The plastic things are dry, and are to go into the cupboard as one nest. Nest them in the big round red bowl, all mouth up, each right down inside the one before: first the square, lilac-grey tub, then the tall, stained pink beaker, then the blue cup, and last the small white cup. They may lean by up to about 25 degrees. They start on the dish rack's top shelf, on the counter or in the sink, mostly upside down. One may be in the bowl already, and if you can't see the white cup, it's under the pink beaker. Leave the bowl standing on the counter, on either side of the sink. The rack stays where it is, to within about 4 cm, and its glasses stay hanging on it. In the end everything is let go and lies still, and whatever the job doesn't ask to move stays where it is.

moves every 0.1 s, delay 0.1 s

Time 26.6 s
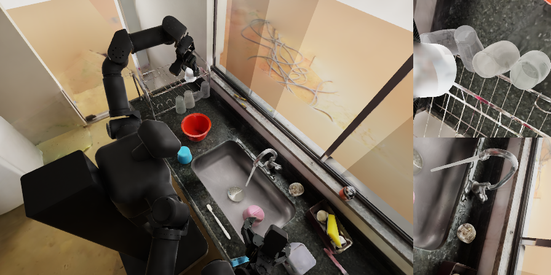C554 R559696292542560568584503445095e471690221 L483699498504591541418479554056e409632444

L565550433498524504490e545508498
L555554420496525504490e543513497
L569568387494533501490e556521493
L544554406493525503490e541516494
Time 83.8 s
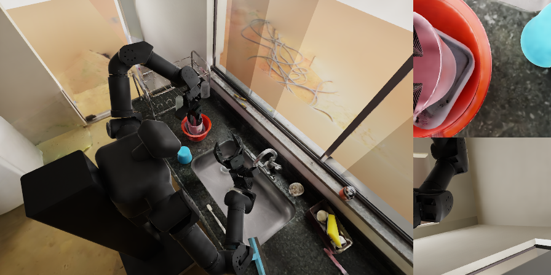C554 R520690389461436566578515561095e520730264 L484746442501600501419501558031e418628440

L502515498499500500540
L501512497499500500540
L501508498499500500540
L501504498500501499467
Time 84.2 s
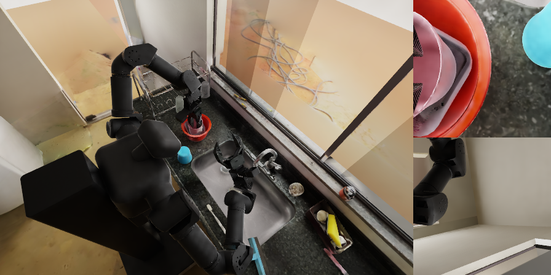C554 R520690389461436566578515561095e520730264 L484750442501600500418501558031e420630442

L502502498500501499467
L501500498499500500472
L501500498499500500491
hold
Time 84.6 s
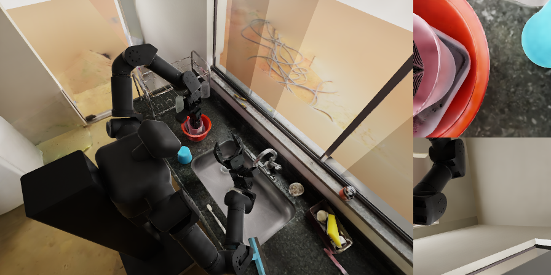C554 R520690389461436566578515561095e520730264 L484751442501600500419501558000e420630442

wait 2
L501494499
L501488500
L501489502
L500489503
